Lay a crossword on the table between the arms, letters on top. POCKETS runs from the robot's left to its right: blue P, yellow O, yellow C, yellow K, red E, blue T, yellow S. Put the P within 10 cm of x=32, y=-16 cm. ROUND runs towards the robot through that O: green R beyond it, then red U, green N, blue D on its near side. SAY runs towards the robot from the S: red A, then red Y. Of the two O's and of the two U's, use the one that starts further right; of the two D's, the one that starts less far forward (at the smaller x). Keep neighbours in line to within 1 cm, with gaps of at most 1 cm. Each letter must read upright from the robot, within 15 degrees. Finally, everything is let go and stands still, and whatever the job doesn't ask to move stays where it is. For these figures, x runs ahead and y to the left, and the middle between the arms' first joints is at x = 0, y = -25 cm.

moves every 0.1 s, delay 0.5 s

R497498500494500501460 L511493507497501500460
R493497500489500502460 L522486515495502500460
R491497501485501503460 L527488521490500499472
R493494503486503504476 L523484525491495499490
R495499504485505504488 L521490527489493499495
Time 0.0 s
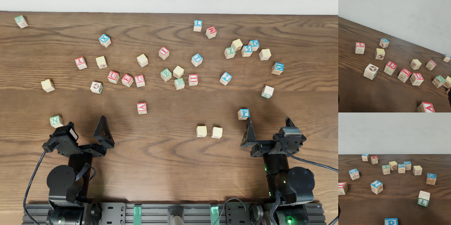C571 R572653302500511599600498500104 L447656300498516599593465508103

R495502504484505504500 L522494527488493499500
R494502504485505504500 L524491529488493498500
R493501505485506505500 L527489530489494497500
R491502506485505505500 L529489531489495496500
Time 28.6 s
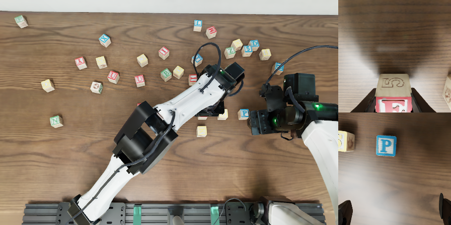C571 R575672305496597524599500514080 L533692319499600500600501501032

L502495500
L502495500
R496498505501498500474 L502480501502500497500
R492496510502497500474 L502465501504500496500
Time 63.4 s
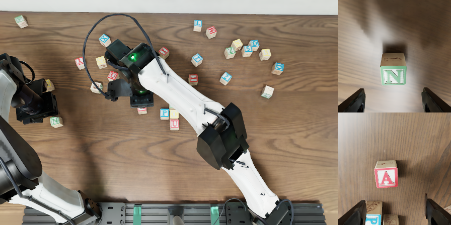C571 R481678325494600505490495599054 L409682310503600493595500532054

R499507495498497499500
R498503496499497500500
R498503496499497500500
R498503496499497500500
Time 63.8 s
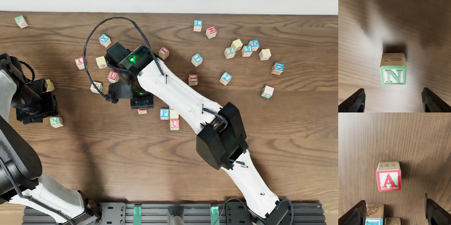C571 R481681324495600503489496599054 L409682310503600493595500532054

R498503497499497500500
R498503497499497500500
R498502497
R498516493497497500500 L499511498
R497529490495496501500 L499522497501500502500
R498535489494496500500 L499527497502500503500
R498532490495496501500 L500525497502500503500
R498524492497496501500 L500518498502499502500
R499518492497496501500 L500512499
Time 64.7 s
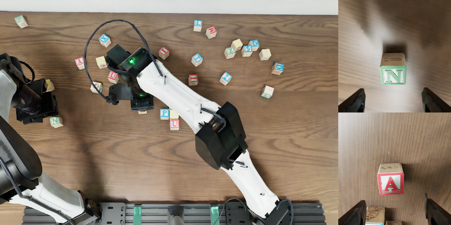C571 R481683324495600503489496599054 L409683310503600493595500532054

R498509493497496501460 L499506501501500501460
R497505494498497501460 L499503502501500501460
R497503494498497501482 L499502501501500501481
R497503494498497501486 L499502501500500501485
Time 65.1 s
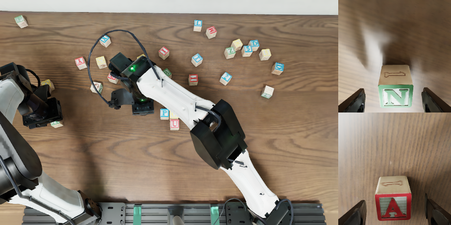C571 R481693323495600501488499599054 L408692309500600496595501532054

R497503494498497501486 L499502501500500501485
R497503494498497501486 L499502501500500501485
R497481497501498503490 L499479502505500503490
R498458500503500504490 L499457503510500505490
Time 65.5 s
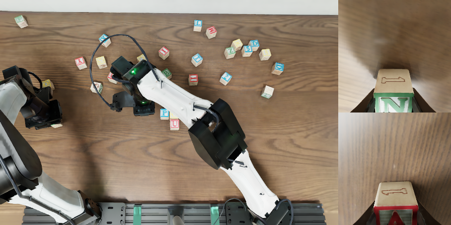C571 R482695323495600501488499599030 L409693309500600497595501532030

R495440503506501507490 L504438510512502506490
R487422510511503512490 L509430517513505506490
R484429513512503513490 L506452519510504504490
R497436512509510510490 L518461516508505502490
R512447509504518506490 L531466506504505500490
R521458504502521504490 L540474501503505499490
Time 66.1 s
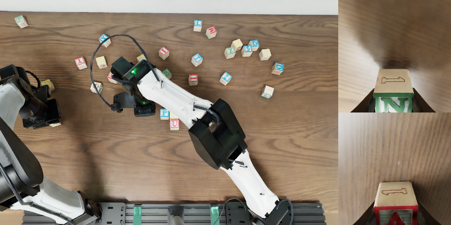C571 R483693321498600498488501599030 L409684308497600503595502532030

R523462503502522504490 L540482501504503499490
R528467499501521503490 L538494495501502498490
R530474497501522503490 L542501490499502497490
R532479497502523503490 L544500491499502497490
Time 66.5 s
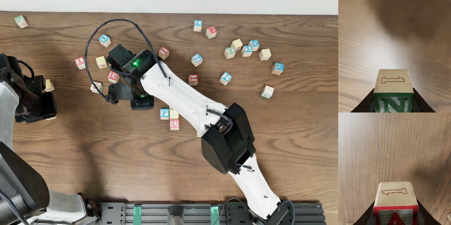C571 R482679323491600505495495600030 L415673308496600505596503528030

R527479500503520504490 L537497495
R529480500503520504490 L538496496501501498490
R531483499503521504490 L541497494501501498490
R529486498503519504490 L537496494501501498490
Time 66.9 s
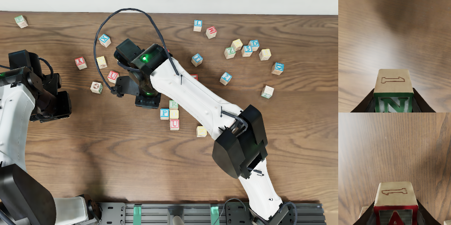C571 R490673321492600505515496599030 L427670307496600507597502523030

R529486498503520504490 L537496494501501497490
R531487497503522504490 L539496494501501497490
R529487498503520503490 L536497494
R529487498503520503490 L536493499502500497490
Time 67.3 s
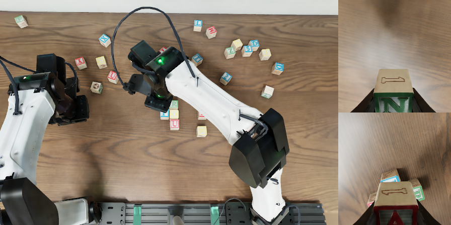C571 R498672320492599507534497594030 L440670306498600507598501518030

R528488498503519504490 L538489504504501496490
R529489498503519504490 L540485508506501496490
R530488498503520504490 L543490507504501496490
R531489497503521503490 L545494506502501496490
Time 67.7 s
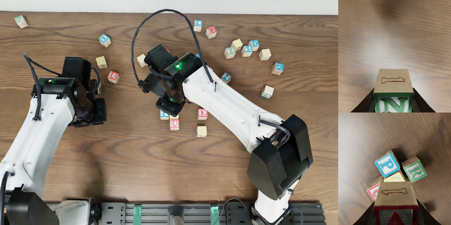C571 R508672317493599508552497585030 L452670305499600507599500514029

R529489497503520503490 L542499505500501497490
R530490498503520503490 L543499504500501497490
R532491497503521504490 L546496504501501496490
R529491498503519503490 L543492505503501496490
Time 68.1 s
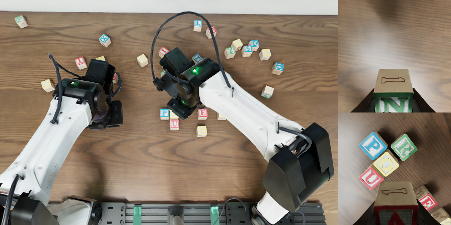C571 R516672316493599510567498574030 L463670303500600508599499511029

R530491497504520503490 L544492505503501496490
R530492497504520504490 L546493503502501496490
R529492496503519503490 L543494503502501496490
R529493496503520504490 L544494503502501496490
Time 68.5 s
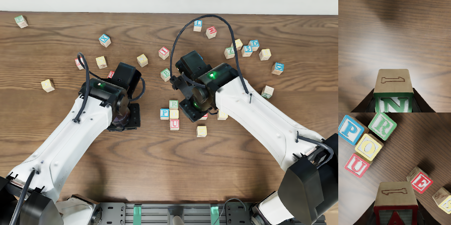C571 R526672313494599511580499559030 L475671302501600506600499507029

R530494495503521504490 L547494503502501496490
R526495496503518504490 L543494503502501496490
R526496498503518504490 L543500501502502496490
R526498498504518504490 L543505499502502496490
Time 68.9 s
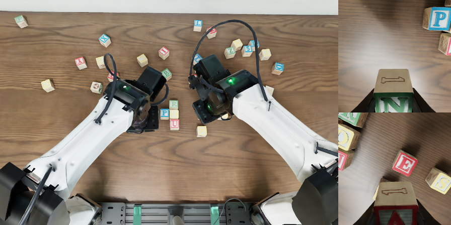C571 R535672311494599513591500543030 L487671301502600506600497504029

R527499497503519504490 L543507498502503497490
R517497498503513504490 L530503499501502498490
R512502499503512504490 L519504503
R510508499502512503490 L513505506
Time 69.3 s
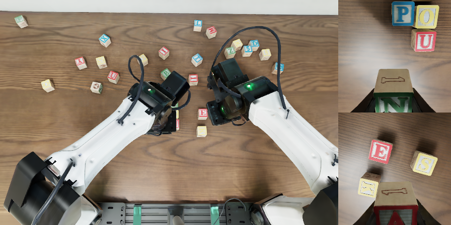C571 R544673310495599515597502525030 L499672300504600507600496501029

R510510497501512503490 L511508505
R506509497501508502490 L505511501499500500490
R502507498500504501490 L500513498497500501490
R500505499 L498513497497499502490
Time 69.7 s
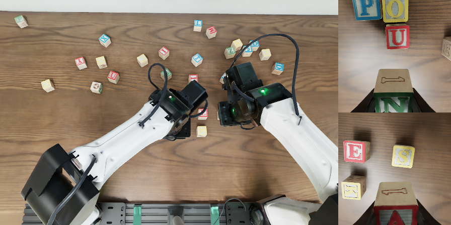C571 R550675309495598517599503509030 L507675298505600507600495498029

R499505499500501500490 L498512497497499501490
R499508497 L498511498497499501490
R499509497498500499490 L497511498497499501490
R498509497 L498511499497499500490
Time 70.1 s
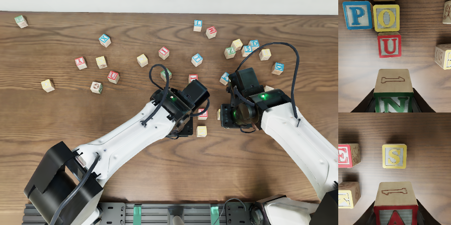C571 R552679308496599516600504501030 L509677300507599509600493499029

R498506498 L499509499
R499503499 L500507499
L502505499
L502505499
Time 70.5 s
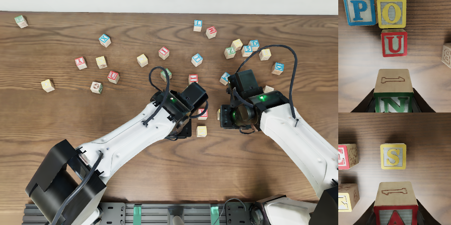C571 R552681307496599516600504500030 L508679299505600507600495499029

L502505499
L502505499
L502505499
L502505499
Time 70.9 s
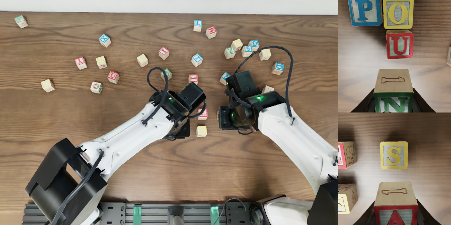C571 R552682307496599515600504500030 L507680299505600507600495500029

L502504499
L501502499
hold
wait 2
R501505500498500499490 L503502499498500499490
